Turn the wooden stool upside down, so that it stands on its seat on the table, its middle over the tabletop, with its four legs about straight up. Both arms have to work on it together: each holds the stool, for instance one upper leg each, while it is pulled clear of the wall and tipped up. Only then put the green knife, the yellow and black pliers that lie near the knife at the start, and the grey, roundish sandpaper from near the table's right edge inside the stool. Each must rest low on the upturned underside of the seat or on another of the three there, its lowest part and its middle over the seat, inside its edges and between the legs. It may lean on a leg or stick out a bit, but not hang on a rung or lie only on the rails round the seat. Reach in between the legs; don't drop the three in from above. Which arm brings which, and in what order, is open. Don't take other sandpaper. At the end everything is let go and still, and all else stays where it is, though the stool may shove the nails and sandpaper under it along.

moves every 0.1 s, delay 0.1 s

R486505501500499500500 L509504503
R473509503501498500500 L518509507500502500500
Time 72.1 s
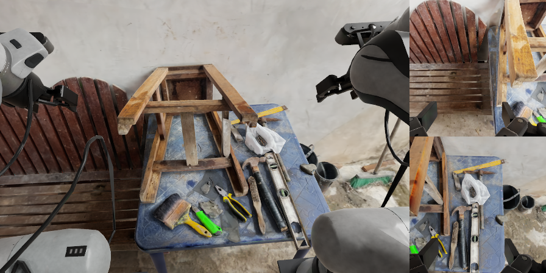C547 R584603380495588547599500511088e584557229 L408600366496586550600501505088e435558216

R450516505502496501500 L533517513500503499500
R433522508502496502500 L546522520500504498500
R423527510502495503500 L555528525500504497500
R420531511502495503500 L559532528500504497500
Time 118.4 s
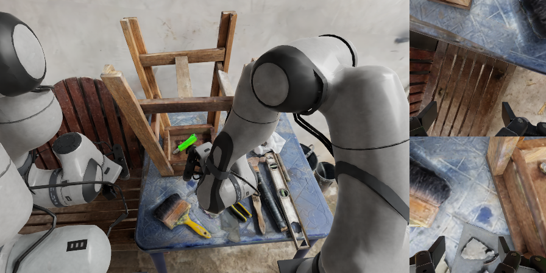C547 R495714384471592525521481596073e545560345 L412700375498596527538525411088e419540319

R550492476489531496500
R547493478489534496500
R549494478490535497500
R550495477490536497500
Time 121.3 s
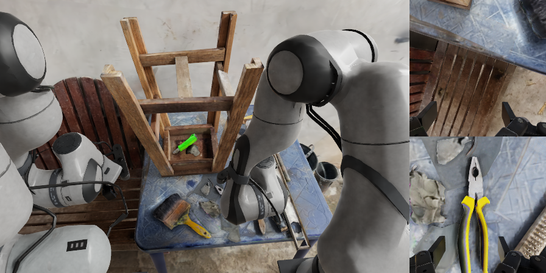C547 R530723367490599514578499562073e552559349 L412700375498596527538525411088e419540319

R496525503
R497525502
R497522502
R498516502
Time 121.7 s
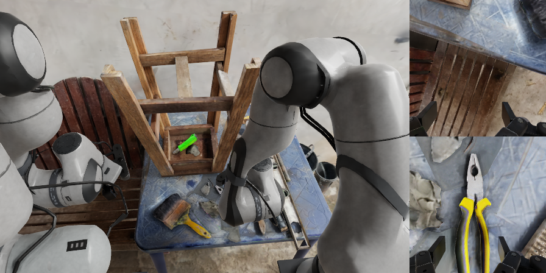C547 R529728367491599514579499562073e551563352 L412700375498596527538525411088e419540319

R498510502
R498505501
R498502501
hold
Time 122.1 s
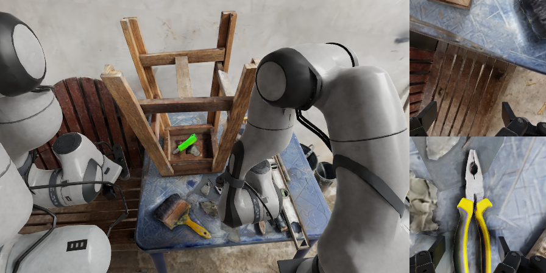C547 R529731368491599514579499561073e550567354 L412700375498596527538525411088e419540319

hold
R500500500500498500460
R501499500500498500460
R501499500500499500460
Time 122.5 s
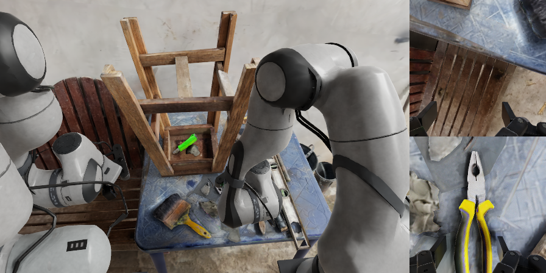C547 R528731368490599514578499562061e550567354 L412700375498596527538525411088e419540319

R501498500500499500460
R501498499500500500460
R501497499500500500460
R501492499500500500460
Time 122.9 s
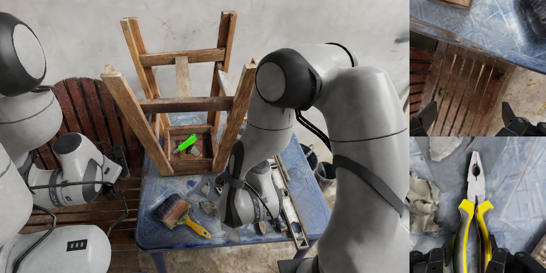C547 R528731368490599514578499563050e550567354 L412700375498596527538525411088e419540319

R501486499500500500460
R502471499
R502456499
R503446497
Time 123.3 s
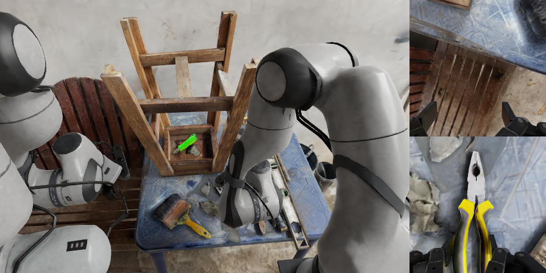C547 R528729369490598515578498563050e551564351 L412700375498596527538525411088e419540319

R503439495
R504445493
R505454492
R506467491
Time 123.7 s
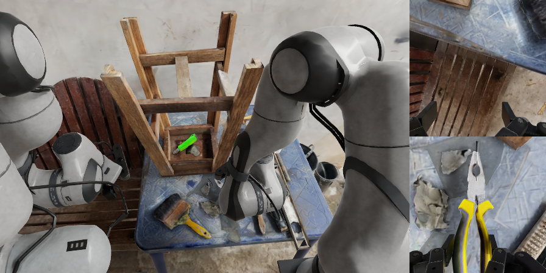C547 R528717369489598515576498565050e553554344 L412700375498596527538525411088e419540319

R505478491498503499490
R504484492498503499490
R503488493498503500490
R502488495499503500490
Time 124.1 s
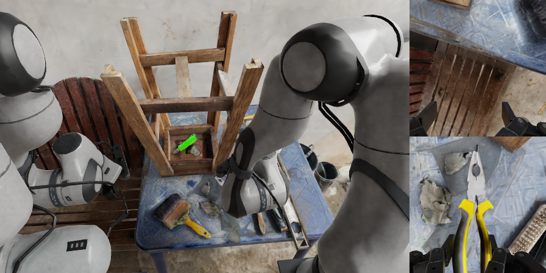C547 R529714368490598514576498565050e555549340 L412700375498596527538525411088e419540319

R502488495499503500490
R502489497
R501490499
R501493500
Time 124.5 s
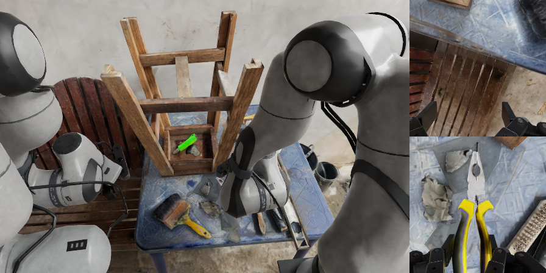C547 R529712367490599514577499563050e555548338 L412700375498596527538525411088e419540319

R501497501
R501500501
R500502501
R499503501
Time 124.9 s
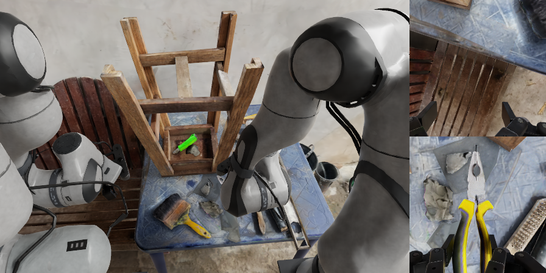C547 R530710367490599514578499563050e556546336 L412700375498596527538525411088e419540319

R499503500
R498503500
R499503500
R499503501
R499503501
R499503501
R499503501
R499502502
R499501502
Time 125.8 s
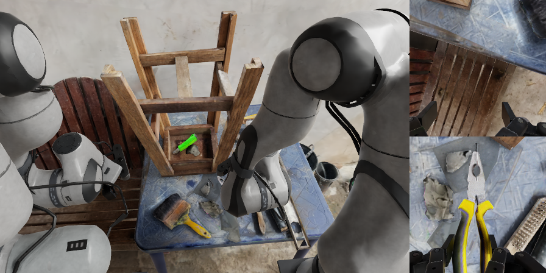C547 R529711367490599513578499563050e556546336 L412700375498596527538525411088e419540319

R499500502
hold
hold
hold
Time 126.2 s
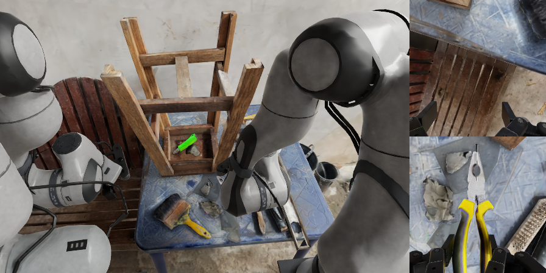C547 R529711367490599513578499562050e556547337 L412700375498596527538525411088e419540319

hold
R487498509503497502490
R473497518505494503490
R452494532509490505490
R437494541512486507490
R426494547515484507490
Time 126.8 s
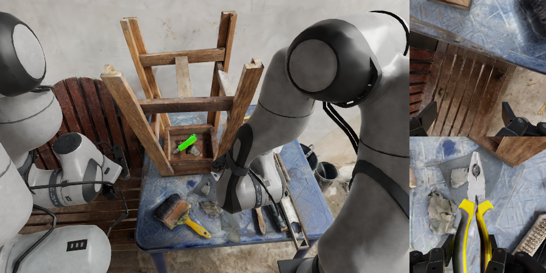C547 R522709373486597518576499565050e554548337 L412700375498596527538525411088e419540319

R423495550516483507490
R424496553517483506490
R426497557518484505490
R432497562519485503490
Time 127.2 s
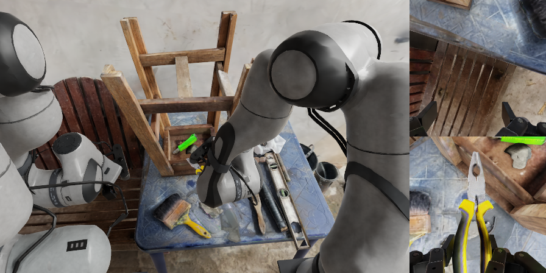C547 R499706387475592530566494575050e548553340 L412700375498596527538525411088e419540319

R435497565520486502490
R448497568520488500490
R459497571519490498490
R487499566516495494490
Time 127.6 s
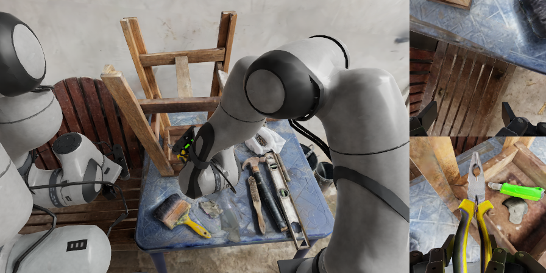C547 R482703405468585542558482579050e540560342 L412700375498596527538525411088e419540319

R510499561512499492490e477518497
R524501553509502491490
R528503547507504490490
R519507542505505490490
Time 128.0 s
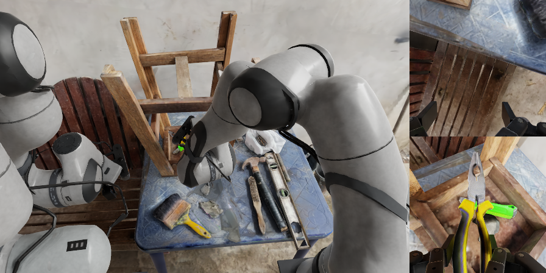C547 R486703425475581553557468576050e534566342 L412700375498596527538525411088e419540319

R510511539505506490490
R496518533505504492490
R486523528505503493490
R484528522504501494490
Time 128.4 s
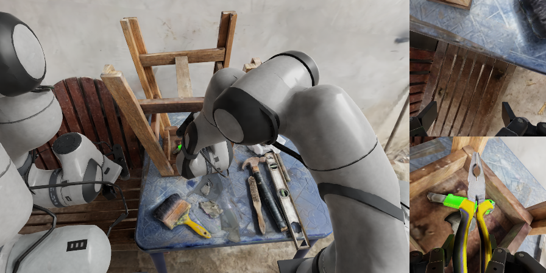C547 R490706434484581557560462570050e527572340 L412700375498596527538525411088e419540319

R486530520503501495490
R489529517503500496490
R492527516503500497490
R494522513502500498490
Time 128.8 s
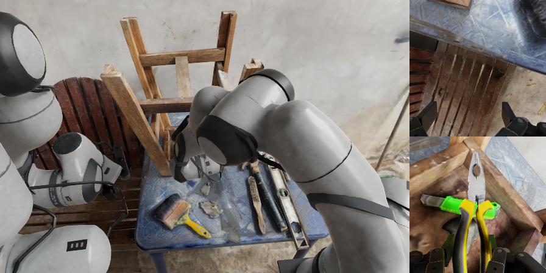C547 R487715438488580558559459569050e520582339 L412700375498596527538525411088e419540319

R495518511
R496510509
R497504507
R497500506
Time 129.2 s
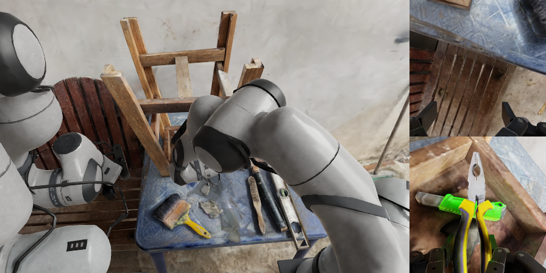C547 R486719439488580559559458569050e518587340 L412700375498596527538525411088e419540319

R498499505
R499499504
R499499503
R500500502
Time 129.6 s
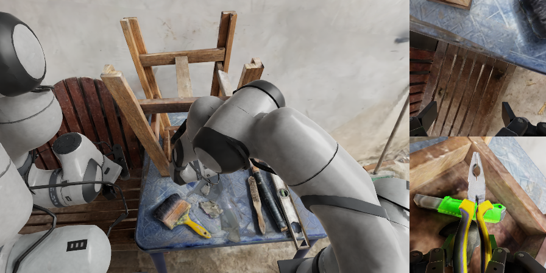C547 R486719440488580559559458569050e518588340 L412700375498596527538525411088e419540319

hold
hold
hold
hold
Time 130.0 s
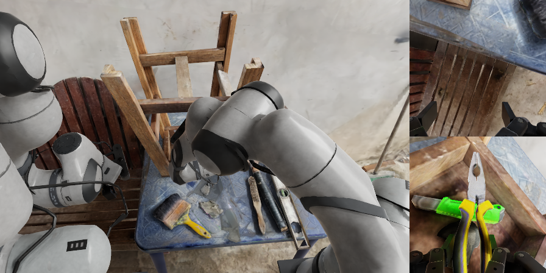C547 R485719440489580559559457569050e517588339 L412700375498596527538525411088e419540319

hold
hold
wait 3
R500499500500500500518
R500499500500500500518
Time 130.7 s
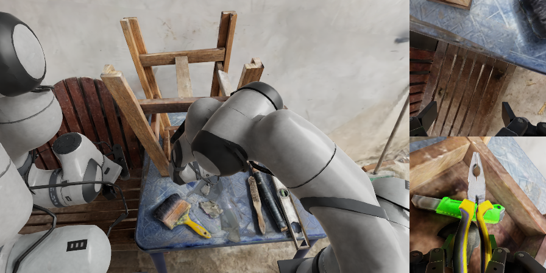C547 R486719441489580559559457569050e517588339 L412700375498596527538525411088e419540319

R500499500500500500518
R500499499500500500512
R501495496
R502490494
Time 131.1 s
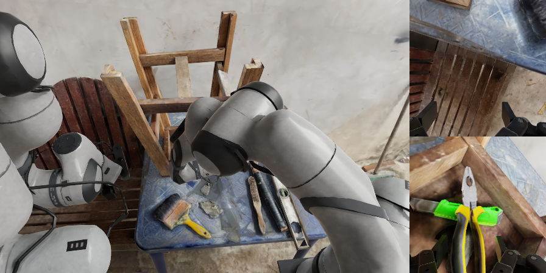C547 R485719442489579560559457568068e517588339 L412700375498596527538525411088e419540319

R505478490
R508467486498499501500
R514461473496496502500
R518458462495493504500
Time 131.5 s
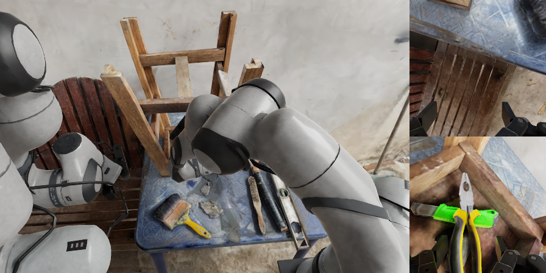C547 R485712441488579560560458567068e520582339 L412700375498596527538525411088e419540319

R510467445493487504500
R503476432491482504500
R490486421491478504500
R480493414491476504500
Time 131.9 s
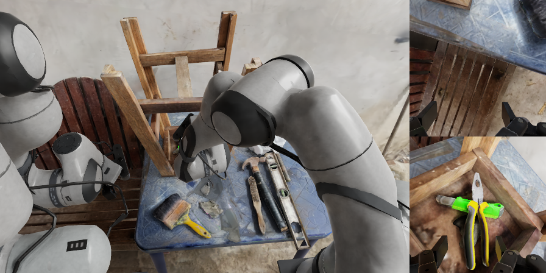C547 R485707426477582552555467577068e530570342 L412700375498596527538525411088e419540319

R477497409492475503500e530473503
R477497408492475503500
R495487411493479502500
R512475415492484501500
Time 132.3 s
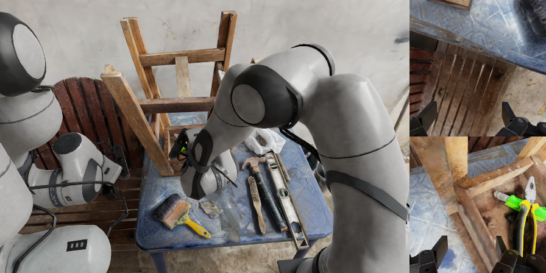C547 R478709401465586538536475590068e538563342 L412700375498596527538525411088e419540319

R537460430493491498500
R555448442494496496500
R570443456495500494507
R579444463496502492506
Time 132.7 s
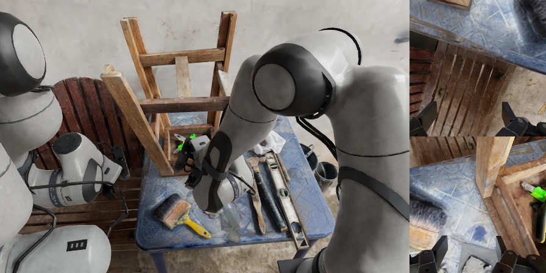C547 R489700385466589531531480593069e547552336 L412700375498596527538525411088e419540319

R586453475497503491512
R589462483498504491506
R590477496500503491513
R589489506501502491508
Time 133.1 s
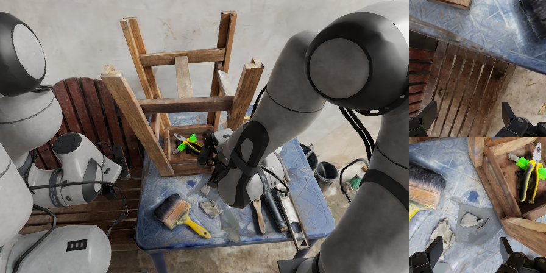C547 R510691382474592530535480591080e558540326 L412700375498596527538525411088e419540319

R578501513502500492507
R567509518503498493500
R549511517503496495500
R535511515503496497500
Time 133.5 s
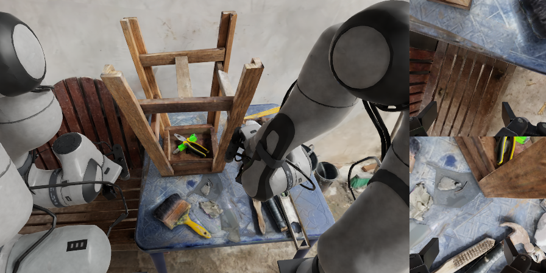C547 R537691388485593532539476589088e566537325 L412700375498596527538525411088e419540319

R518509509502495498500
R506506506502495499500
R498502504502494500500
R495500504502495501500
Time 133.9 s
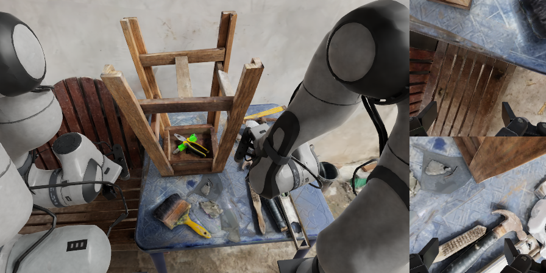C547 R543694389486594532538475589088e568538327 L412700375498596527538525411088e419540319

R496499504502495501500
R496499503502495501500
R498500503502496500500
R498501501
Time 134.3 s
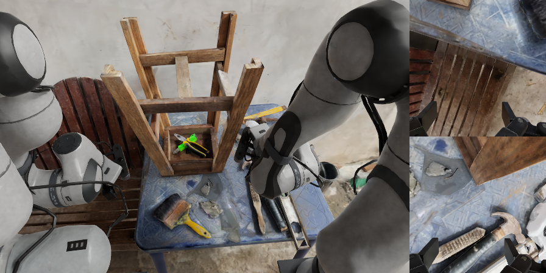C547 R542693390485593533536474590088e568538328 L412700375498596527538525411088e419540319

R498501500
R498500500
hold
hold
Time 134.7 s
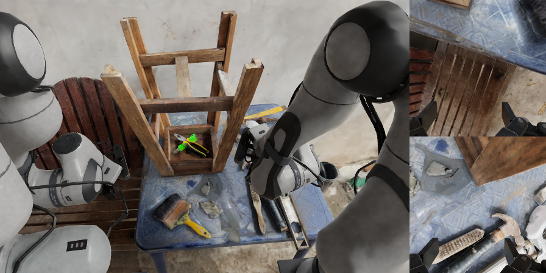C547 R542694390485593534534473590088e568539329 L412700375498596527538525411088e419540319

hold
hold
hold
hold
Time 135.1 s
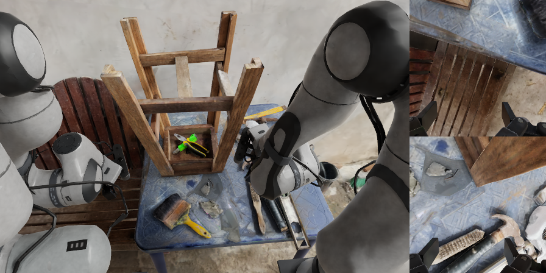C547 R542694390484593534534473590088e568539329 L412700375498596527538525411088e419540319

hold
hold
hold
hold
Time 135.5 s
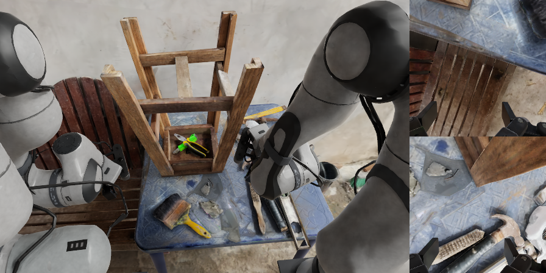C547 R542694390484593534534473590088e568539329 L412700375498596527538525411088e419540319

hold
hold
hold
hold
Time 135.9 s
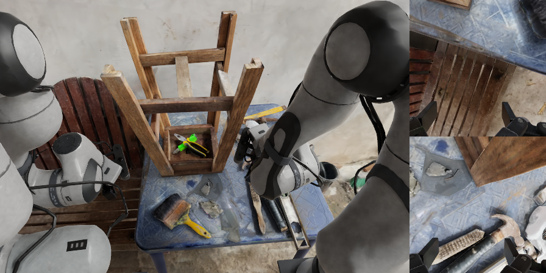C547 R542694390484593534534473590088e568539329 L412700375498596527538525411088e419540319

done
